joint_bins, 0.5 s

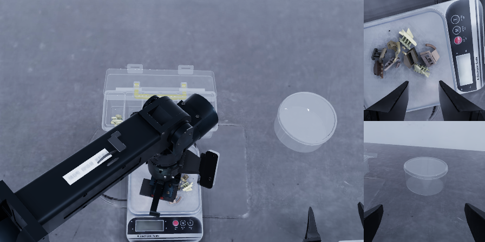R joints 0 1 1 -13 -5 -3, 238 -291 112, 97 8 -22, 9 -99 4, 88. L joints -46 120 110 -79 0 57, 293 22 88, -3 1 -100, -98 20 3, 31. Camera 8 14 892, 46 -3 -89, 2 -100 4

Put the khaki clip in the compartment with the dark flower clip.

128 128 128 128 128 128 255 128 128 113 143 128 127 91
